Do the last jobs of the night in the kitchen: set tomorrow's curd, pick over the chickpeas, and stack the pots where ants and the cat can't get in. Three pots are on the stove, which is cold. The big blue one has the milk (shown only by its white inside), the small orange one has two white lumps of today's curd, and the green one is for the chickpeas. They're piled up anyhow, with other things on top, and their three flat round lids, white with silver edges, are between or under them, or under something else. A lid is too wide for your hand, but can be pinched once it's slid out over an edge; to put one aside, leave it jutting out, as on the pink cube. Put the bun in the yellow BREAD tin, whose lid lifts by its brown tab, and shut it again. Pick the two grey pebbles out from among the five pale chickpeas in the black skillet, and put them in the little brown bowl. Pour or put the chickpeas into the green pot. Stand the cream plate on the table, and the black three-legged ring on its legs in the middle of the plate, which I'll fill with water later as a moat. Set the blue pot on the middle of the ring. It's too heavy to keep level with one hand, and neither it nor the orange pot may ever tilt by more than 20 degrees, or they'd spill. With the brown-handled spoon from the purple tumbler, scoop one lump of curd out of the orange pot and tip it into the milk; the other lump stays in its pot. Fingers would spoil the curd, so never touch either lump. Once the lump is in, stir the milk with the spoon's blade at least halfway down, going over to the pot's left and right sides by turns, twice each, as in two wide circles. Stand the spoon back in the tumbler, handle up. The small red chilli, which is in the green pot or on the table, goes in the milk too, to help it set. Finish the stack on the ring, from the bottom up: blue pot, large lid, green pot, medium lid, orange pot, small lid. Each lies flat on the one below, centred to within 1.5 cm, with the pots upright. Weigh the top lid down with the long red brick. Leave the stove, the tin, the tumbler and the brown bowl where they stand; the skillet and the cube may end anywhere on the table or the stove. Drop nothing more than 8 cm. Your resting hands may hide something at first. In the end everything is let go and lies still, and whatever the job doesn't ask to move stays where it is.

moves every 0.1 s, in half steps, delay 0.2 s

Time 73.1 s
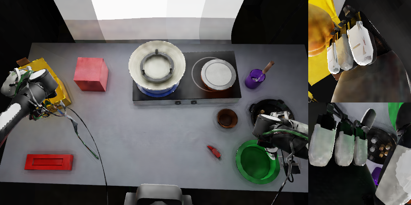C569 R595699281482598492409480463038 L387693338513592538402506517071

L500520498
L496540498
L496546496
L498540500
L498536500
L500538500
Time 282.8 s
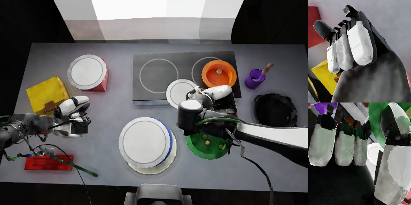C569 R540684305491598480453478414002 L432692325545517588493599485023

R425480516502474502500
R442488511502482502500
R444490507500482502500
R436488507500476500500
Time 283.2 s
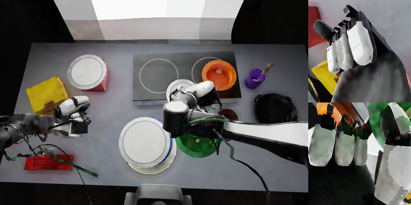C569 R529681307494598479466478408002 L432692325545517588493599485023

R422484510502472500500
R412486506502470502500
R414488502500472502500
R416490500500472502500
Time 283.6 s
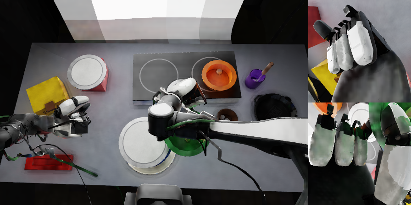C569 R520679308498598478479478405002 L432692325545517588493599485023

R444494501500482502500
R444496497500482502500
R436494495500478500500
R422492496502474502500
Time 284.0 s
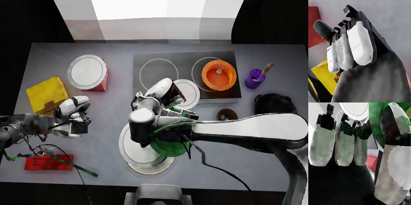C569 R506677308500598478495478403002 L432692325545517588493599485023

R438496495502480504500
R441498491500480502500
R435498489500478500500
R429498487500476502500
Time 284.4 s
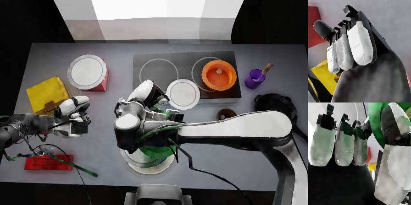C569 R494676307504598478510478403002 L432692325545517588493599485023

R433506485500478502500
R447514489500484502500
R468524494500490500500
R484532495
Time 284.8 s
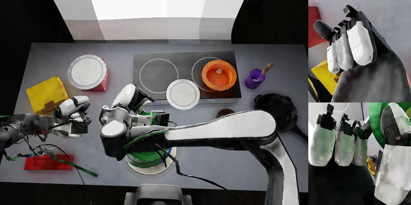C569 R484677305505598479522479405002 L432692325545517588493599485023

R494536498
R496536500
R498522500500500502540
R498510500500500502540
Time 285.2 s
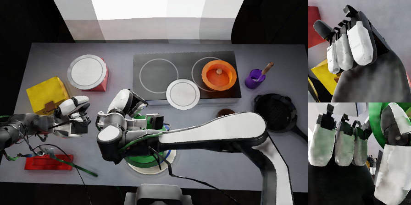C569 R481683304507598479525478406002 L432692325545517588493599485023

R498502502500500500533
R498500500500500500521
R498502500500500502514
R498500500500500502509
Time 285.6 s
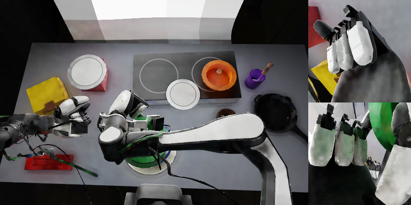C569 R481685304507598479525478406029 L432692325545517588493599485023

R498500500500500500507
R498502498500500500505
R500500500500500500505
R500500500500500500505
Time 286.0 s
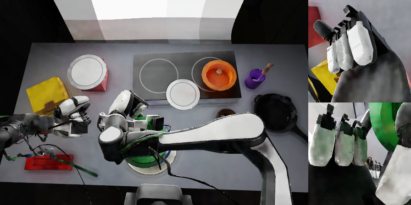C569 R481685304506598479525478406036 L432692325545517588493599485023

R498478504
R498456508
R497440512
R499440512
R500464506
R502488502
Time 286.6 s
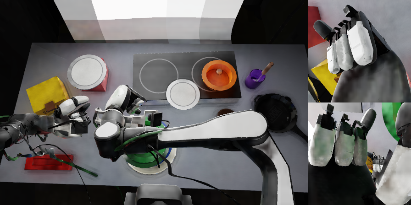C569 R480675306506598480526479406037 L432692325545517588493599485023

hold
hold
hold
hold
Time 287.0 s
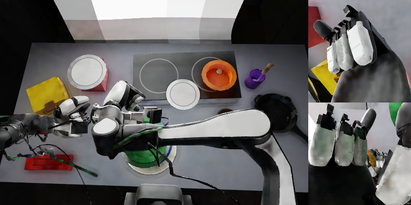C569 R480673306506598480526480405037 L432692325545517588493599485023

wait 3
R516500507494508504500 L492500506500490500500
R531498513490516508500 L485500515500482500500
R551494522487526515500 L481500521502478502500
R561490529485532519500 L477498527502472502500
R570492531485534519500 L485500523500478500500
R572494531483534519500 L491500516500484500500
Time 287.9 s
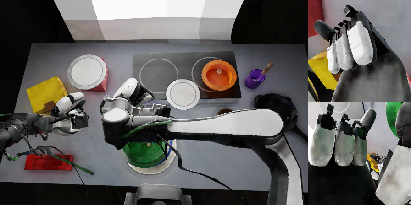C569 R487673308495596471515472405037 L426692330526516595495599484023

R570494531483534519500 L496502508500492500500
R568492531483536519500
R570492531483536519500
R568494531483536521500
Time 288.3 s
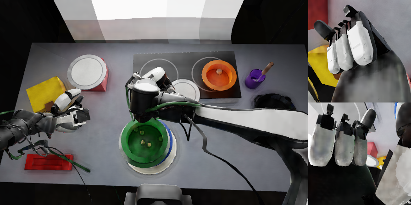C569 R499672312479591463500463407037 L425692332518516597497599484023

R570494531483536521500
R570492531483536521500
R569492529483536519500
R563494527485534519500
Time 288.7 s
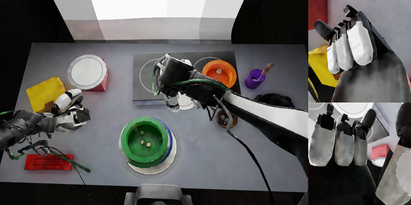C569 R512671318456580460483449416037 L425692332519516597497599484023

R543496520491522512500
R535496516492518510500
R531494515490518510500
R529494515490518510500
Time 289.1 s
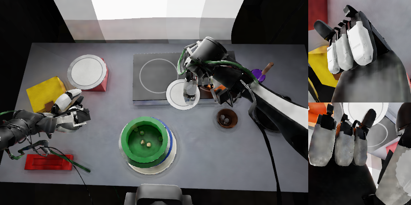C569 R523671321442572462474440424037 L425692332519516597497599484023

R527496515494516508500
R519498511496510506500
R514498507496506504500
R512498507498508504500
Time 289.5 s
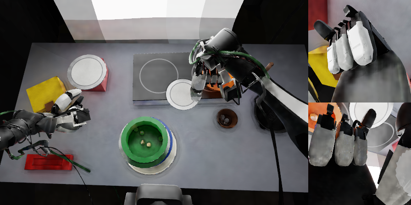C569 R527670323435567464471434430037 L425692332519516597497599484023

R512496507498508506500
R514496507496508506500
R516498509496510504500
R512498507498508504500
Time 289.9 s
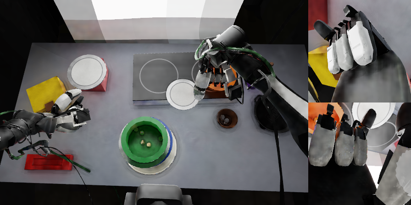C569 R529670324432564465470432433037 L425692332519516597497599484023

R506498504
hold
hold
hold
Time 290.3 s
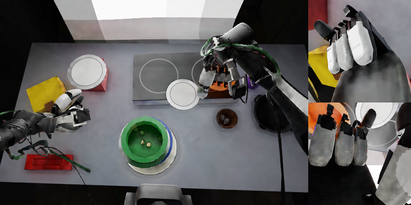C569 R531670325429563467469431435037 L425692332519516597497599484023

hold
L503500520
L506500540
L509500552
L508502546
L508504532
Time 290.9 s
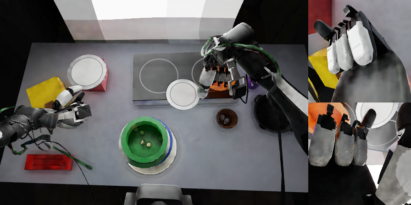C569 R531670325429563467469431435037 L426692338519516597497599484023

L505502516498500500475
L500502506498500500475
L498502502500500502486
hold
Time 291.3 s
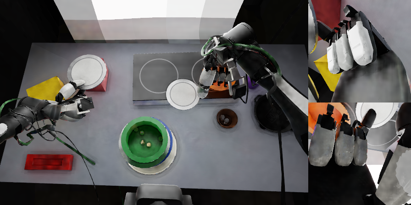C569 R531670325429563467469431435037 L427692342519516597497599484004

hold
hold
L500476498
L500450500
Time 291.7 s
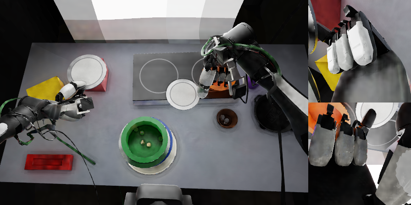C569 R531670325429563467469431435037 L427692342520516597496599484004

L498456502
L494478502
L494496498
hold
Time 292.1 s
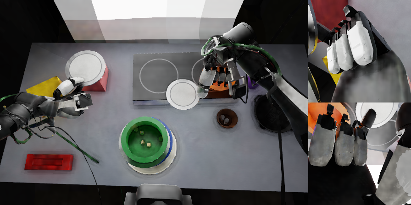C569 R531670325429563467469431435037 L427686343520516597497599484004

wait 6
R500500504496508502500 L511494483500510500500
R502500506492518504500 L523486469500520500500
R504500508488526507500 L528480453498526498500
R506500508486532509500 L531474444498532498500
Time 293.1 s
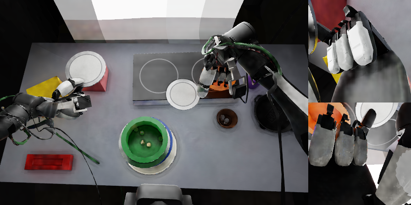C569 R531670326427561469468430437037 L428685341524516596495599485004

R504500506490522506500 L516480463500518500500
R506502504490520506500 L516480463500518498500
R504502506488528509500 L530476451500530498500
R504502504490520504500 L520480465500518498500
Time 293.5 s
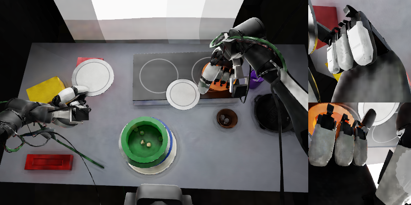C569 R532669328418554480461423449037 L435681330544517588492599486004

R508502506488522505500 L522482463500518498500
R504500508486530509500 L532480450502530500500
R504502504490520506500 L522484463500520500500
R506502504490520506500 L522486463498520498500
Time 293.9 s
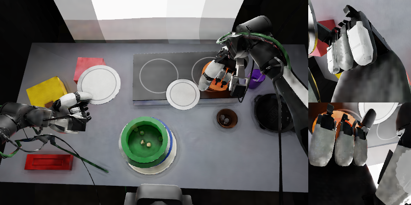C569 R533669329413548492458417463037 L440678321561516578489599488004

R504502508486530509500 L534484450500530498500
R506502504490522504500 L524488465500520498500
R508502504490522504500 L526490463500522498500
R506500508486530509500 L534490450500532500500
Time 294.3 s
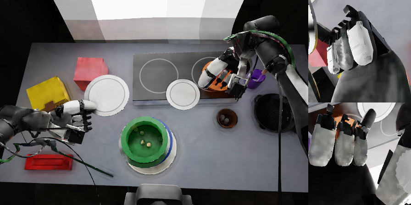C569 R534669330410544503457413475037 L446676313572517567488599489004

R506502504490520506500 L524494465498520498500
R508502504490520506500 L526494463498520498500
R506500508488530509500 L534496448500530500500
R508502504490520504500 L526498463500522500500
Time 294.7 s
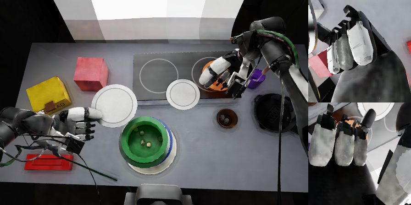C569 R533669332409540513458410486037 L450674306582516555487599491004

R510504502490520504500 L528498461498522498500
R506502508486530509500 L536498448500532498500
R508500508485534511500 L541500440500536500500
R512500507485536511500 L543502440498536500500
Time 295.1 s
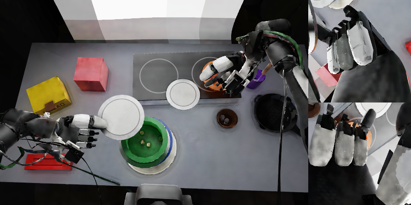C569 R534668333411536528463407502037 L456674296592516536485599495004

R510502506486530509500 L536508452498530498500
R510502502488522507500 L528516465498522498500
R506502500494512504500 L517528483500510500500
R504502498 L510536492
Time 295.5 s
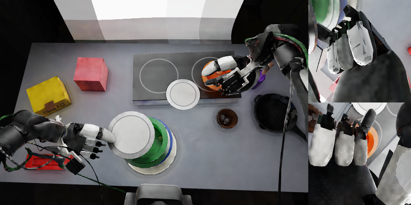C569 R535668335417534544471406517037 L462675287597516517484599498004

R502502498 L504524496498502498528
L502508498498500498528
L500502504500498500520
L500500502500500500513
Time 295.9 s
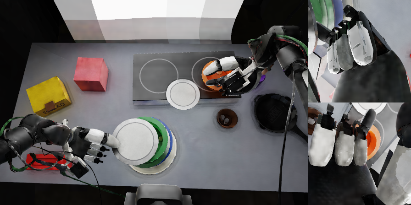C569 R536668335417533545472406519037 L464680285598515514485599497014

L500500500500500500508
L500500500500500500506
L500500500500500500505
hold
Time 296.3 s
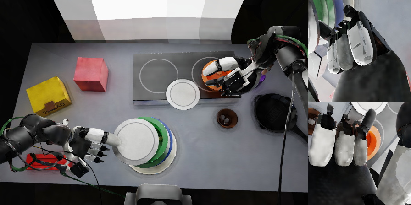C569 R536668335417534545472406519037 L464680285598515514485599498022

hold
L478502497
L456504494
L442502497
L442498501
L464476504
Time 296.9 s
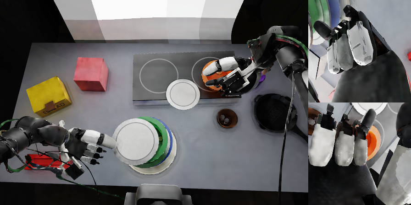C569 R536668335417534545472406519037 L458680284598515513486599498022

L482458505
L510462506
L528476505
L538490502
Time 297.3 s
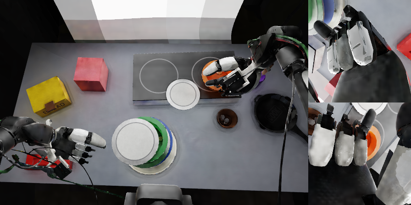C569 R536668335417534545472406519037 L453675285597516516484599497022

L540496500
L538498500
L538498500
L538498500
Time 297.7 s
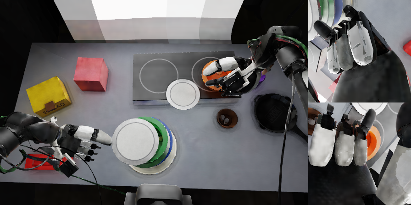C569 R536668335417534545472406519037 L460674286597516516484599497022

L536500500
L510498494
L486496491
L472496493
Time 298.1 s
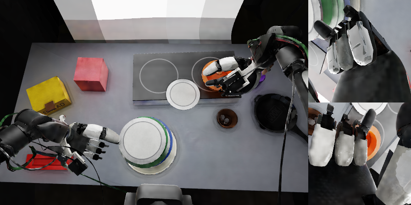C569 R536668335417534545472406519037 L465673287598515515485599498022

L478498499
L482500499
L482498499
L480498499
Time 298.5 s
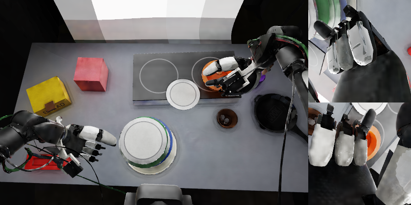C569 R536668335417534545472406519037 L461673285598515514485599498022

L482498501
L482500499
L482498499
L486498501
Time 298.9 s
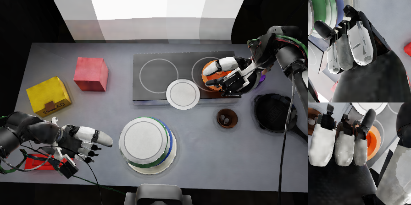C569 R536668335417534545472406519037 L459673284598515514485599497023

L492500502
hold
hold
hold
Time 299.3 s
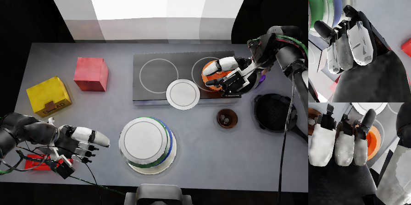C569 R536668335417534545472406519037 L457673284598515515485599497023

hold
R494500510500510502500 L490502498502506508507
R487498521498520506500 L480506497507514514507
R479496527498528510500 L470508497511520519512
R476494533499534512500 L464510498511522523511
R477492531497534514500 L460510496511524525514
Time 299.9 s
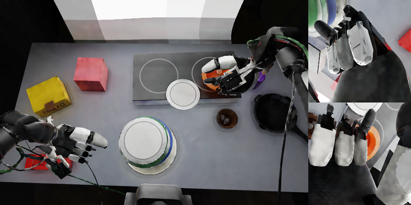C569 R534668338422532554477405523037 L454674284597521509478598501026

R481492531497534514500 L462510496513526525511
R485492531495534514500 L462512496513526527514
R487492529495534514500 L462512496513526527512
R489494527493534516500 L464512494511526525515
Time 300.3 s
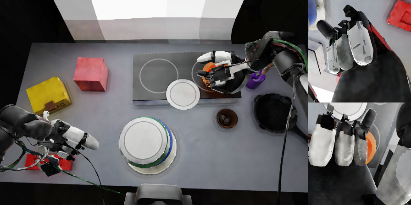C569 R530667346438527573495405530037 L444677283591541494460590517037

R493494526491534516500 L466512494511524525512
R497494526491534514500 L464512494511524525514
R497494524491532514500 L464510492513526525512
R499496520489532515500 L464510494513526525515
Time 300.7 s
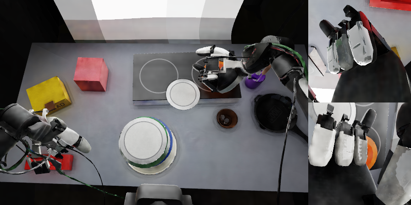C569 R528666351453526584511407535037 L437679282581556483450581530047

R501498518489534515500 L466512492513526525512
R501500516489532517500 L466512492511526525514
R503500516487532517500 L463514490511528527512
R507502516485532515500 L462514492513526527515
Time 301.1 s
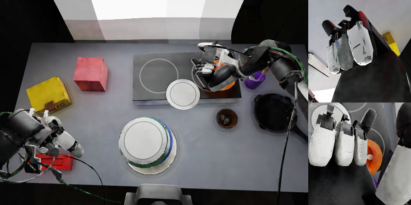C569 R528665356474530592532413538037 L429682281563573475443566548059

R507502514485530515500 L461514490511526527512
R508504510485530515500 L461514490511528527514
R508506508485532517500 L461514490511528525511
R510508506483530517500 L463514490511528525508
